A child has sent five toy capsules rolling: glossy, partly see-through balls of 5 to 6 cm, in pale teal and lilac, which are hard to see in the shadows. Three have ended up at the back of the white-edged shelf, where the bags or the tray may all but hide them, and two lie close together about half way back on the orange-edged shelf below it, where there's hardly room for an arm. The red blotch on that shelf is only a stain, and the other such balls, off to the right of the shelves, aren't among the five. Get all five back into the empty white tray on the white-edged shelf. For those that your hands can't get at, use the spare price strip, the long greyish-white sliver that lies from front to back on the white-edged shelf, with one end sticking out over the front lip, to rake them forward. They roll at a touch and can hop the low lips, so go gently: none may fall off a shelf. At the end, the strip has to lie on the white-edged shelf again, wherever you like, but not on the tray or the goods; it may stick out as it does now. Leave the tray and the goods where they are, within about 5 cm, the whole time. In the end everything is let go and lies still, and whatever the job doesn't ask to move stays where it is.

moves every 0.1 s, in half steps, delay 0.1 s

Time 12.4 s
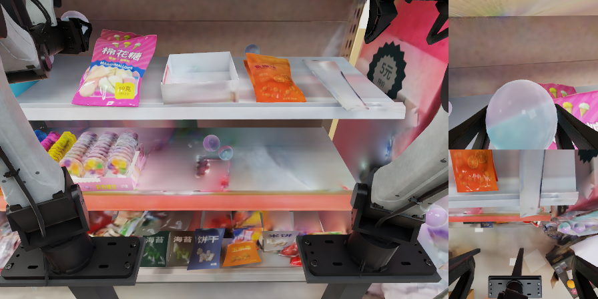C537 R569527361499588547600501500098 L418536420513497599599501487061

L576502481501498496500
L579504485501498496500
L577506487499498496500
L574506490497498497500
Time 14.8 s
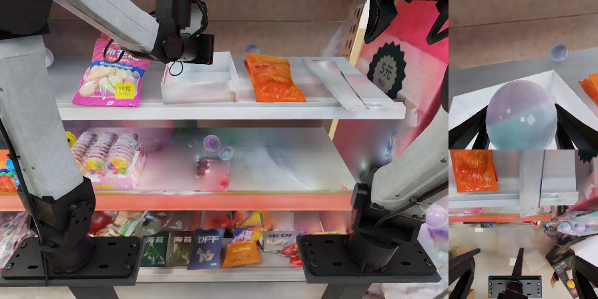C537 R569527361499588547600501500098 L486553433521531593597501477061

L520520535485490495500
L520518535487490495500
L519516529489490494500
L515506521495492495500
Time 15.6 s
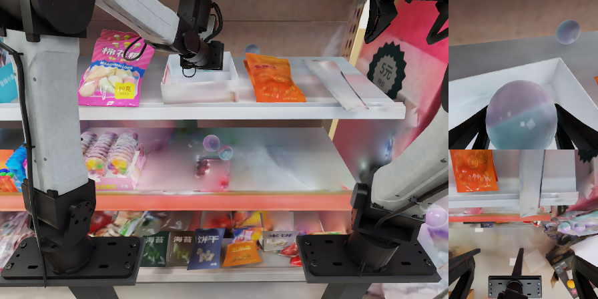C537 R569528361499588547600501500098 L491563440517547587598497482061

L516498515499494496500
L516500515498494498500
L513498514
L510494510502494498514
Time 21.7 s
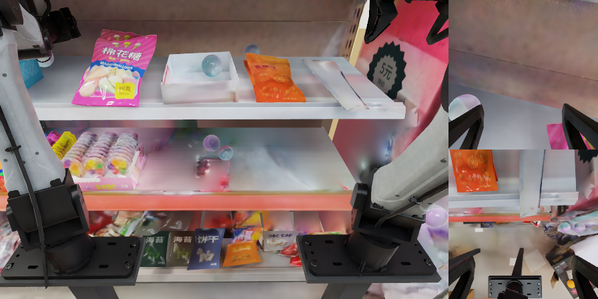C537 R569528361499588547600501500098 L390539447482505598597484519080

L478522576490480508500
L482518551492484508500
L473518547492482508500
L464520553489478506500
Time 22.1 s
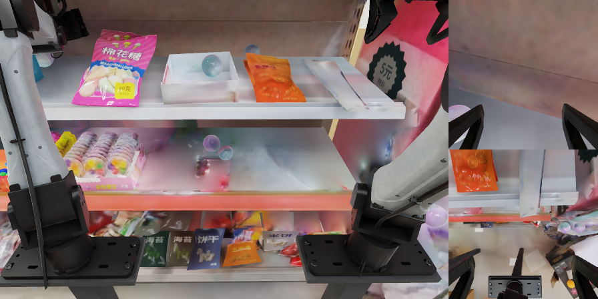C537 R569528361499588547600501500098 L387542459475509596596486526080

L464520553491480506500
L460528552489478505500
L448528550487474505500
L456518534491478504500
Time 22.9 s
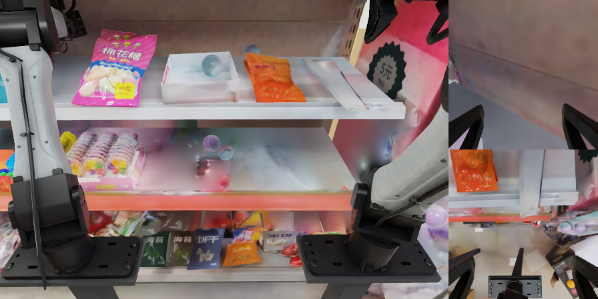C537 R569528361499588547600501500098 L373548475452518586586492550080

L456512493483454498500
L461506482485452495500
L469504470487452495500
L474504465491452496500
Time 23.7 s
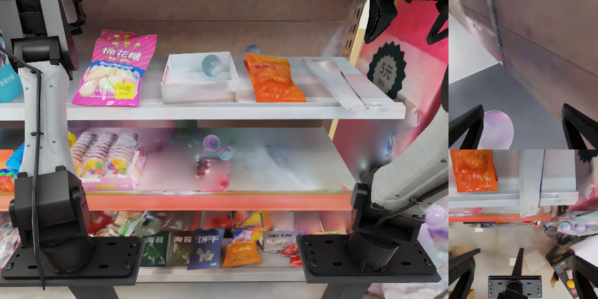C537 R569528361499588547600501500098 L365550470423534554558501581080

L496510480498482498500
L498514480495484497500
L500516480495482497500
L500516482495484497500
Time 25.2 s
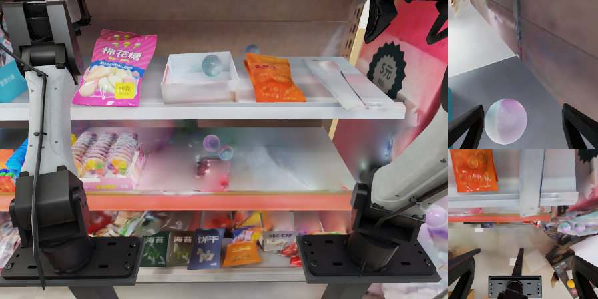C537 R569528361499588547600501500098 L365553466417536543547502588080

L500494498
L500488500
L500488500
L500488500
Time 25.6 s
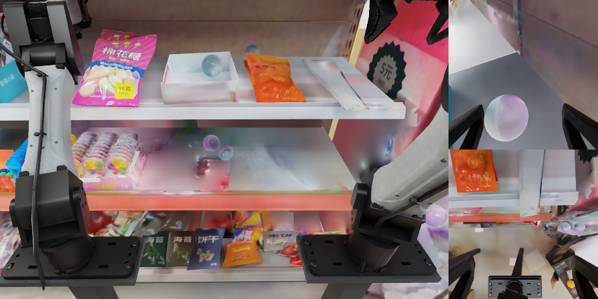C537 R569528361499588547600501500098 L365554466418537543547503588080

L500488500
L500488500
L486490501505494505500
L474492504508490508500
L466502501508486508500
L460532496504484507500
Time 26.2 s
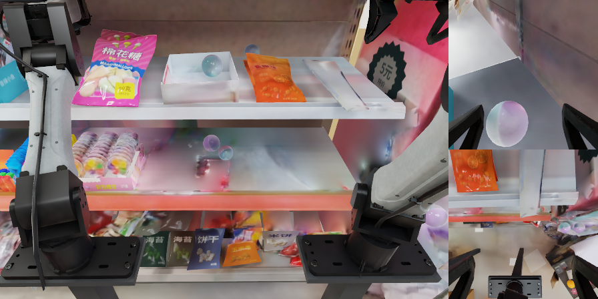C537 R569528361499588547600501500098 L364549466415532542544499590080

L457556491499484504500
L458566485497482503500
L463578481492482500500
L471596482489484496500
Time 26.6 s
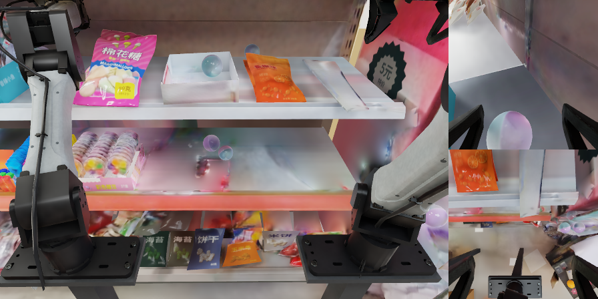C537 R569528361499588547600501500098 L360551465412528538539498592080

L479598486489488494500
L481590488489490494500
L483572489491492496500
L484562491493494497500
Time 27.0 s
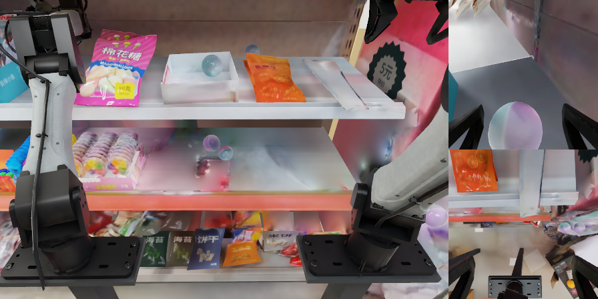C537 R569528361499588547600501500098 L358559464410530532534499594080

L486556491493496497495
L486550491493496497495
L486538491493496497490
L486528493496496499490
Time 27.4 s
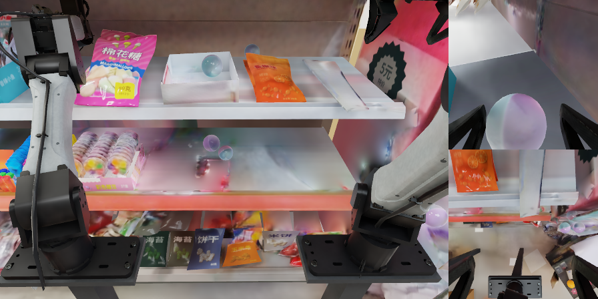C537 R569528361499588547600501500098 L358562464410531531533500594073

L486528493496498499490
L489528494496498499490
L493528495494500499490
L498518500496500499490
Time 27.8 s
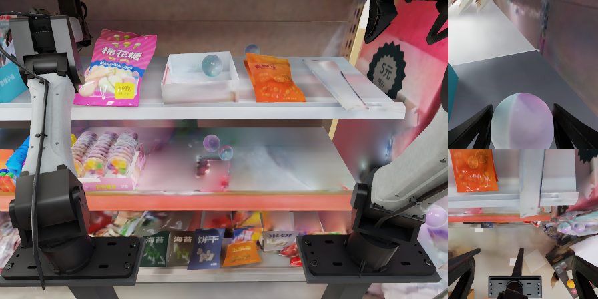C537 R569528361499588547600501500098 L357564463410531530532500595060

L500518500496500499495
L500516502496502499495
L503496514500512498495
L506474527503524497505
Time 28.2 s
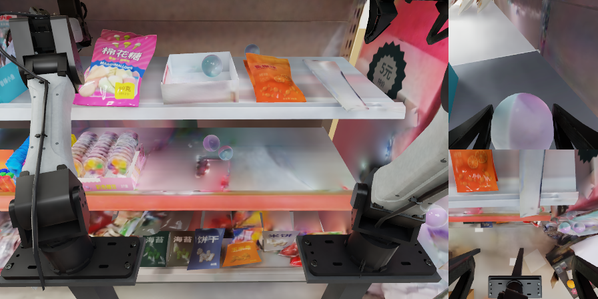C537 R569528361499588547600501500098 L356564463410530530531500595059

L509468539505536495500
L514462544505546495500
L526454545505554495500
L539448547505560497500
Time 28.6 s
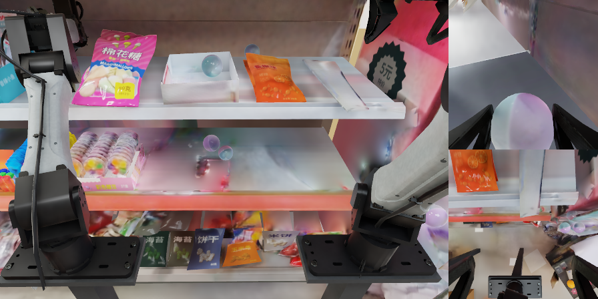C537 R569528361499588547600501500098 L355564467415531543544497590059

L554442543508564498500
L566434539509564502500
L578428528511564504500
L584420519514564507500
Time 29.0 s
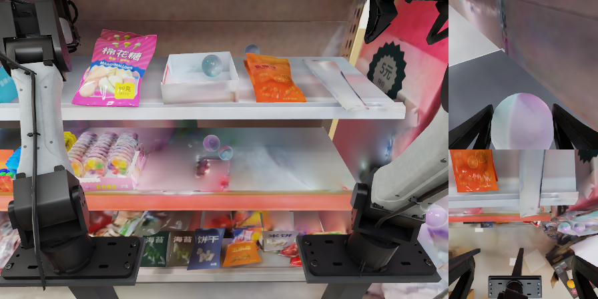C537 R569528361499588547600501500098 L360564470428532561563495577059

L588410499516562509500
L589402485519558512500
L585392465521550514500
L580382452523544513500
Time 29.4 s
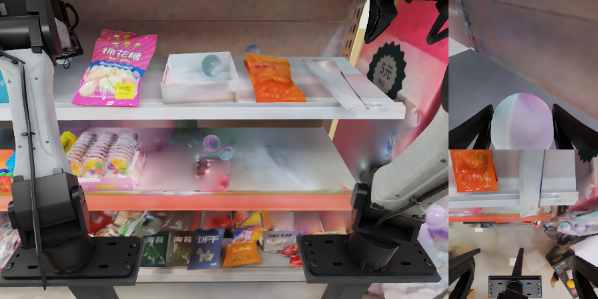C537 R569528361499588547600501500098 L371563469446530579581493558059

L558386465521532512500
L548382457523524511500
L545388443523520511500
L542396438523518511500
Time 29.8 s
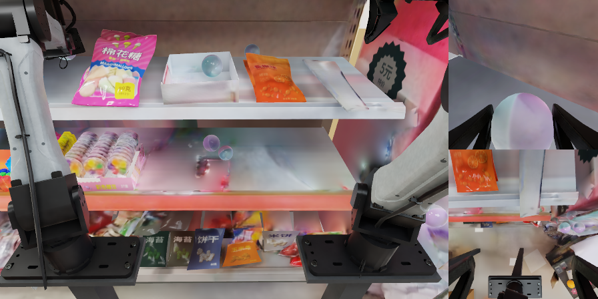C537 R569528361499588547600501500098 L379558460458525587589492545059

L539388434525514511500
L538390428523512511500
L540394420523512511500
L530402442523510511500
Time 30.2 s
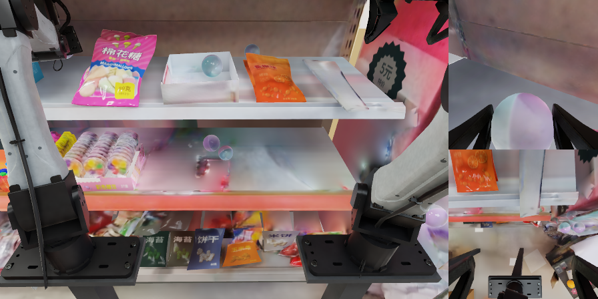C537 R569528361499588547600501500098 L383552450461520590590491542059

L532408442521508510500
L536416433521508510500
L542414419521506512500
L532412442521506512500
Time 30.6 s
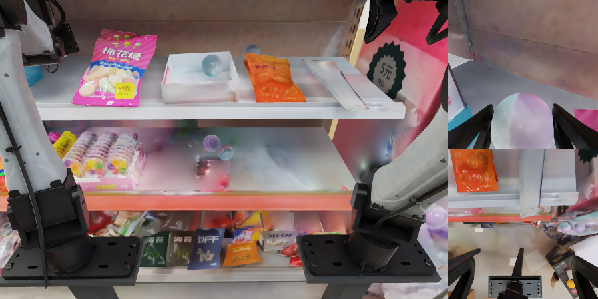C537 R569528361499588547600501500098 L387548440462516591591490540059

L543418446519506512500
L555430443519504510500
L568434436517504511500
L579430442519504512500
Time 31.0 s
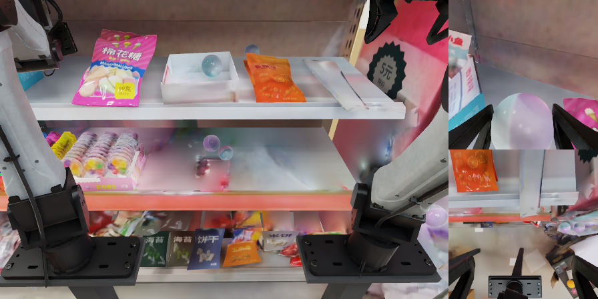C537 R569528361499588547600501500098 L393545429462512592591491539059

L584434445517502513500
L585442447515500513500
L557446461515498511500
L556450465513498512500
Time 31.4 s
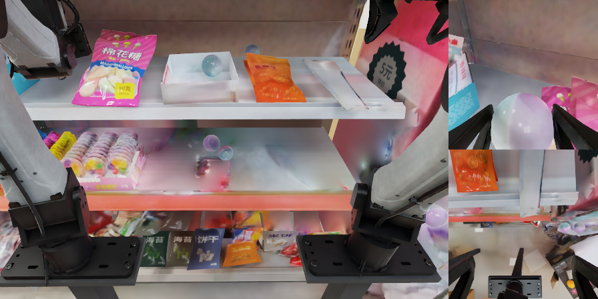C537 R569528361499588547600501500098 L405543423464508593593492537059

L566456465510498510500
L584456461510500508500
L587456467510500508500
L584462471508500507500
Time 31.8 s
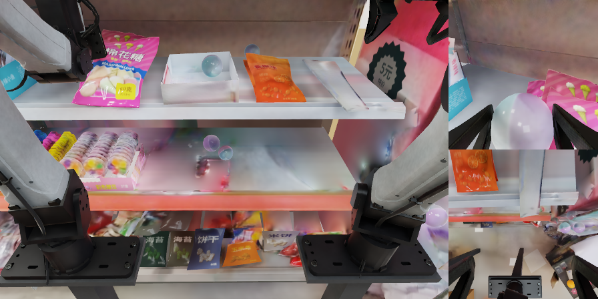C537 R569528361499588547600501500098 L418541418464506593593495536059

L584468473505500505500
L555468478507498505500
L555466482507498505500
L566468486505500503500
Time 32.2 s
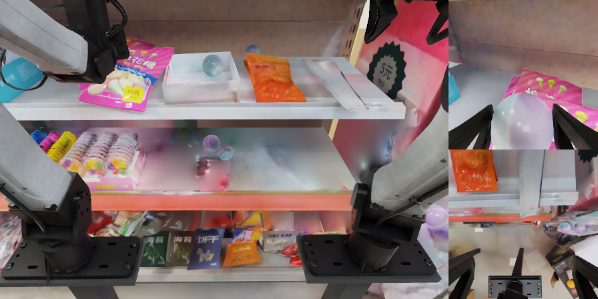C537 R569528361499588547600501500098 L429541417465507593594498535059

L586466489505504503500
L568462493506506501500
L569462497506506501500
L574462502504504501500
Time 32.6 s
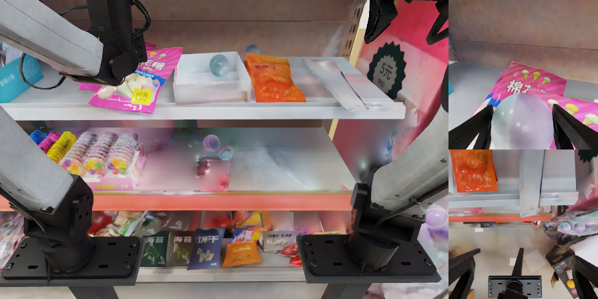C537 R569528361499588547600501500098 L440543415466510594594501534059

L589462505504506499500
L564456504508502498500
L561456507509500496500
L568458512507500496500
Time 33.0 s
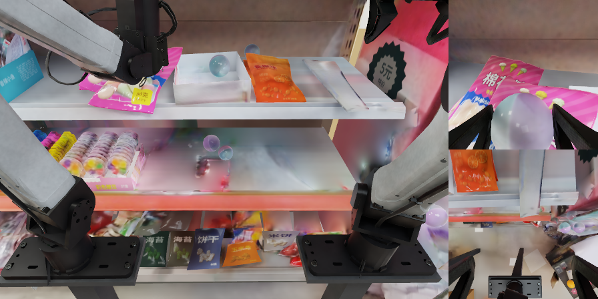C537 R569528361499588547600501500098 L452545416469514594595506531059

L585460516505502495500
L562458511507500492500
L557466518507498492500
L561474528504498491500
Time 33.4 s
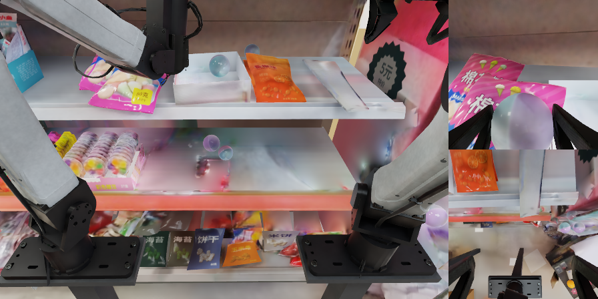C537 R569528361499588547600501500098 L463547418469517594595510529059

L578484536500500492500
L561480526502502491500
L556486533498502490500
L556498543492502490500
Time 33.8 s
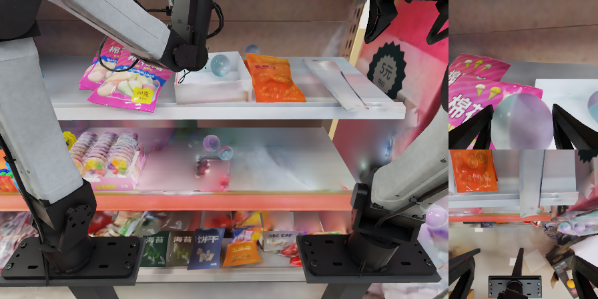C537 R569528361499588547600501500098 L470549423467521592594513531059

L553498536495504489500
L542516542491506486500
L529530549482506485500
L527526541485508487500
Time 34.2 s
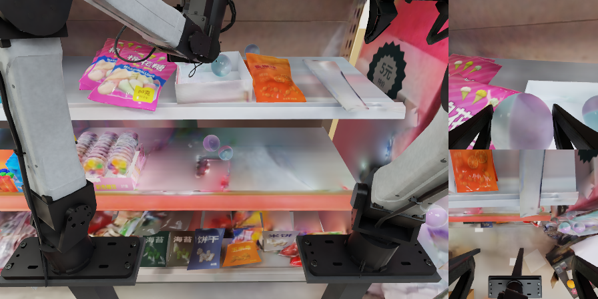C537 R569528361499588547600501500098 L475551429465527590594514532059

L509528539489504486500
L496510540493500487500
L499486543499500484500
L500492537497500486500
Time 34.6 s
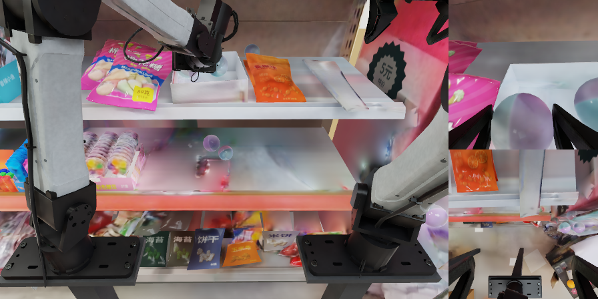C537 R569528361499588547600501500098 L476560434466539586594517529059

L502494528499502488500
L504500526499502488500
L503504524498504490500
L501508524496504491500
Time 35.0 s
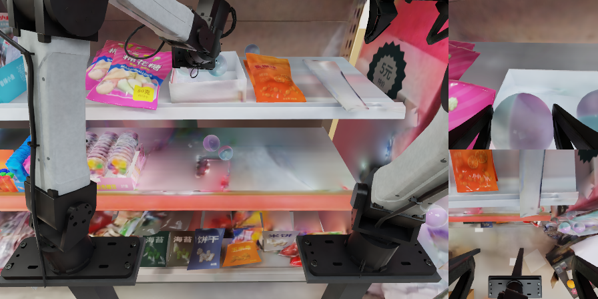C537 R569528361499588547600501500098 L475560438466541585594516530059

L501514522494504491500
L500518520492504492500
L502518518492504492500
L507516513494504493514
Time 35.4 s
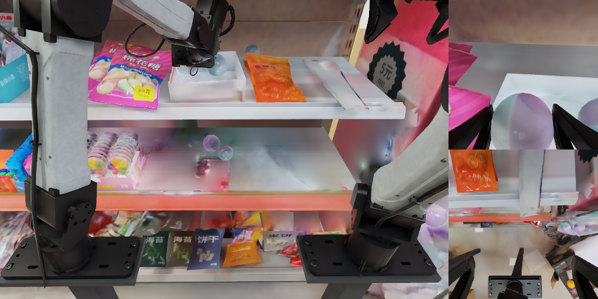C537 R569528361499588547600501500098 L475560440466542584594515530059

L510518508496504493513
L508518507496504493508
L505518503495504495500
L505520503495504495500
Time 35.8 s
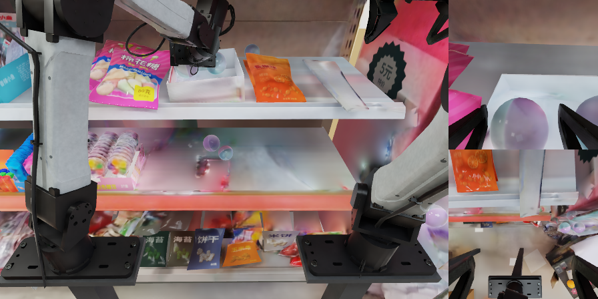C537 R569528361499588547600501500098 L475561441467543584594515529072

L503518503495502495500
L503518503495502495500
L503516503497502495500
L503516503497502495500
L503516503497502495500
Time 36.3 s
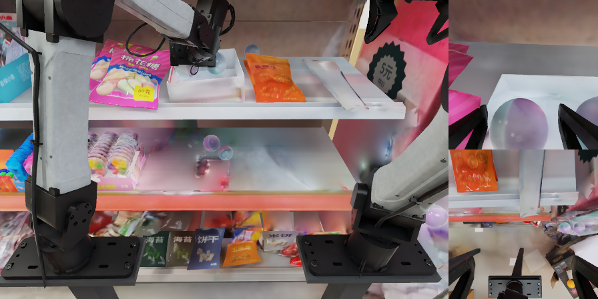C537 R569528361499588547600501500098 L475561441467542584594514530072

L503516503497502495500
L503516503495504497500
L505516503495504497500
L505516503495504497500
L505516503497504497500
L503516503497504497500
L502518502495504497500
L505496497499504496500
L507474492503502493500
L512462481504504491500
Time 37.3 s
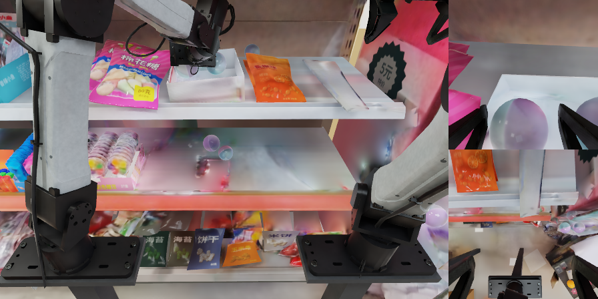C537 R569528361499588547600501500098 L475560441467542584594514530072

L518450471510506488500
L519442457515512482500
L519438447520518479500
L514442444518520480500
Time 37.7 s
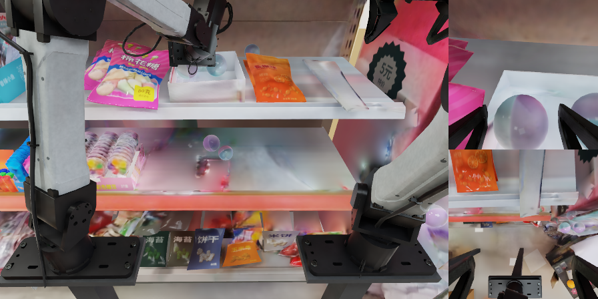C537 R569528361499588547600501500098 L475560438472544585596508527072

L511446448517520482500
L511448455515520484500
L510452463512518489500
L510456469510516492500
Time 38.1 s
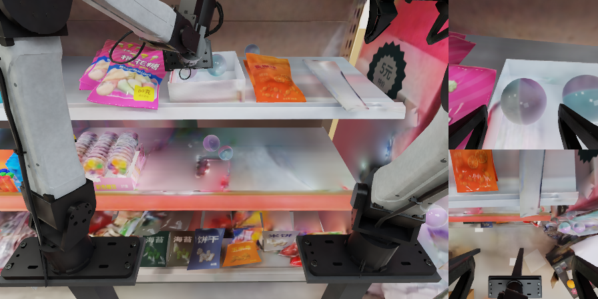C537 R569528361499588547600501500098 L476559430484543589598499518072

L505458474509514494500
L501462475509512496500
L500464473507512496500
L500468473508512498500
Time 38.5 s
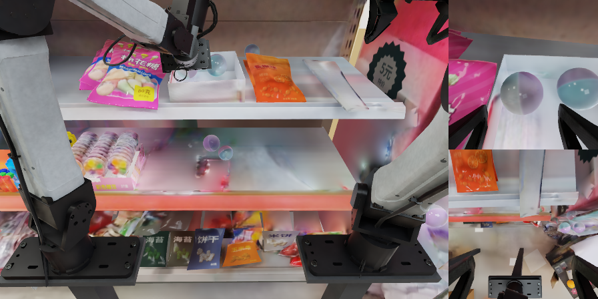C537 R569528361499588547600501500098 L476558428490544589599496514072

L500468480508508498500
L500466484508506500500
L501468487508504500500
L501468487508504500500
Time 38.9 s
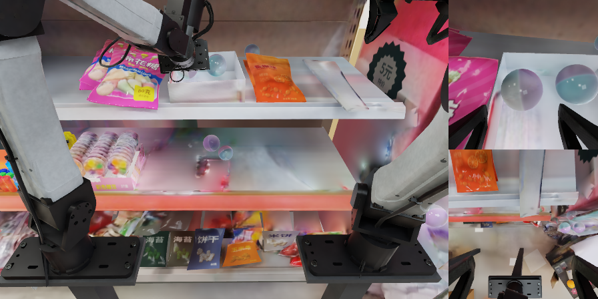C537 R569528361499588547600501500098 L476558427493544589599495511072

L501468487508502500500
L501468487508502500500
L502468491508502500500
L503468495508502500500
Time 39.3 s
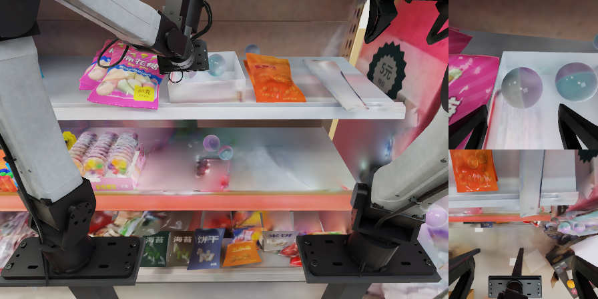C537 R569528361499588547600501500098 L475558425493544590599495510072

L504470499508502500500
L502478500
L502488502
L500494502
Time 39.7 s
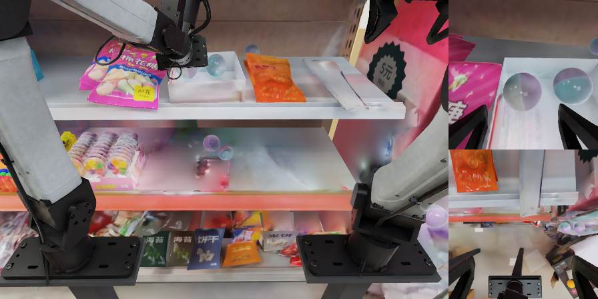C537 R569528361499588547600501500098 L475555425494542591599494509072

L500494502
L500496500
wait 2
L496510491492500500500
L494522481484502501500
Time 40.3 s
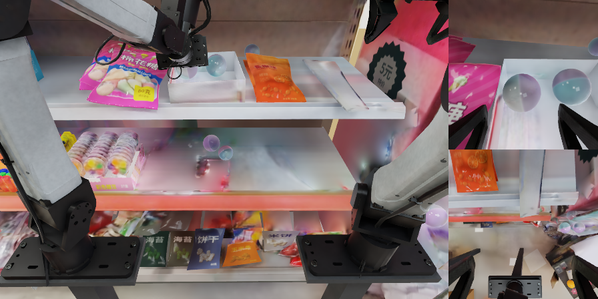C537 R569528361499588547600501500098 L475555425494542591599495509072

L497524476477504499500
L504516479476502495500
L509518486476502491500
L513514493477500487500
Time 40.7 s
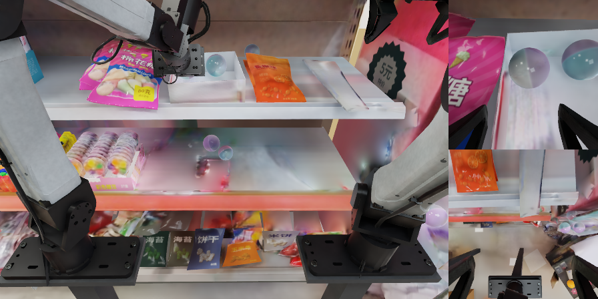C537 R569528361499588547600501500098 L473562419493556582600501508072

L514514499477498487500
L514524499475498489500
L510522506479498490500
L504520509486498491500
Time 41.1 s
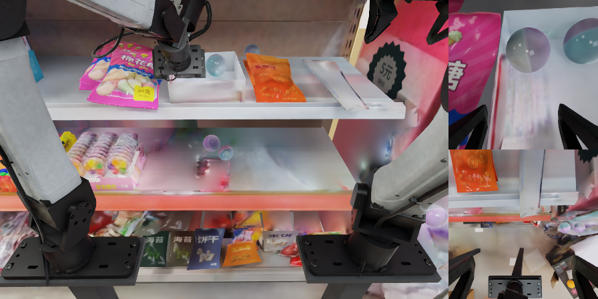C537 R569528361499588547600501500098 L474564416494566575600500508072

L494510510492500492500
L483504508494500493500
L475500507497500495500
L470498504499502494500
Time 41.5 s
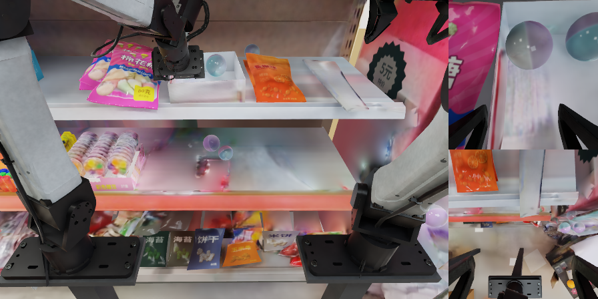C537 R569528361499588547600501500098 L473565417496568573600497508072

L467496501499504496500
L467502497498506498500
L467508497496506499500
L467512497496506501500
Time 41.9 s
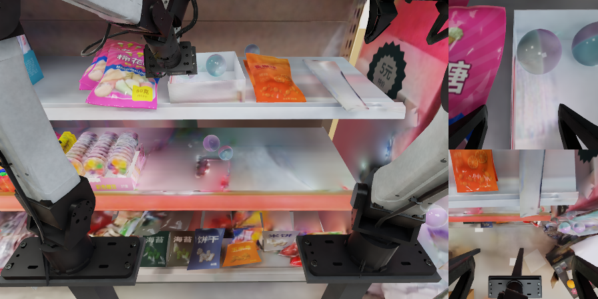C537 R569528361499588547600501500098 L469563417499567574600495506072

L473510498498502500500
L477512497498500502500
L489504496507498503500
L499496494515498503500
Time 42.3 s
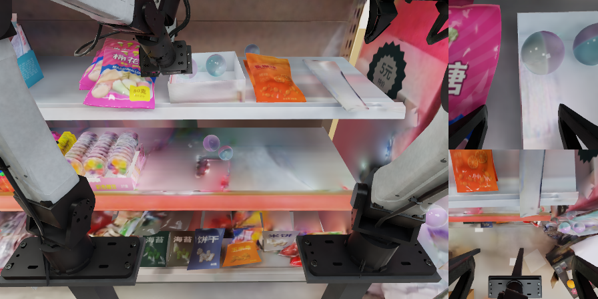C537 R569528361499588547600501500098 L468562417501565576600494503072

L503482493526498505500
L500474492532498507500
L497470486535500511500
L490472484532500516500
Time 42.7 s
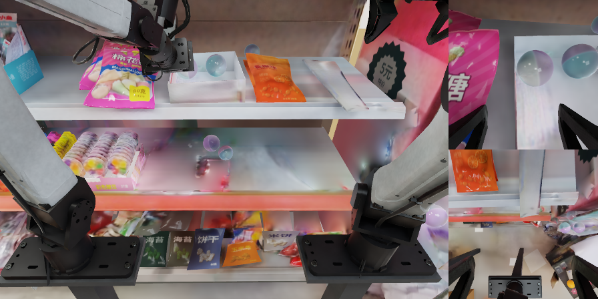C537 R569528361499588547600501500098 L469556417502547588600493501072

L489488486518500515500
L488504492505498511500
L491514498498498509500
L496514499
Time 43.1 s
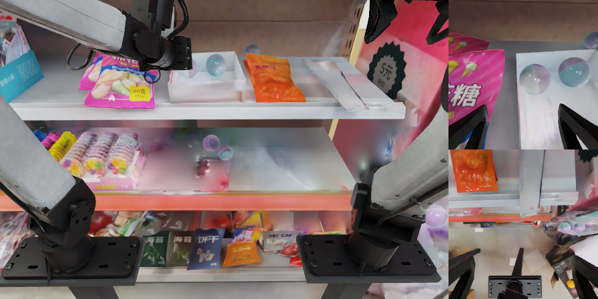C537 R569528361499588547600501500098 L468553416500539592600498501072

L498514498
L498514498
L498512500
L500508500
